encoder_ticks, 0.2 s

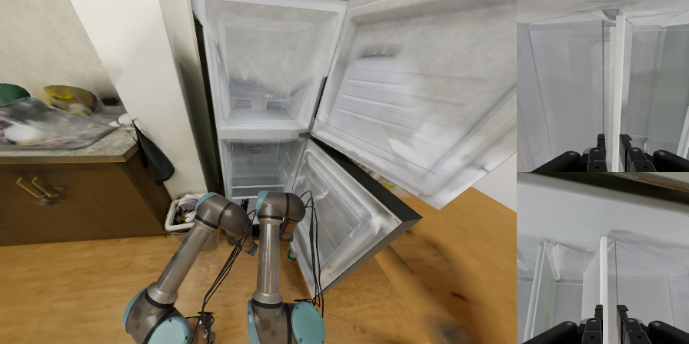R joints 81 -27 110 -248 -102 -92, 707 -249 399, 90 -35 -25, -27 0 -96, 18. L joints 55 -27 106 -244 -76 81, 708 -43 396, 90 -35 -26, 27 0 96, 19. Camera -28 -13 1305, 76 -11 -64, -10 -99 5
2974,1738,3305,-776,889,1000,18,2669,1742,3255,-726,1184,2970,19

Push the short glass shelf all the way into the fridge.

2965,1667,3427,-808,896,991,58,2629,1667,3375,-748,1218,2942,60
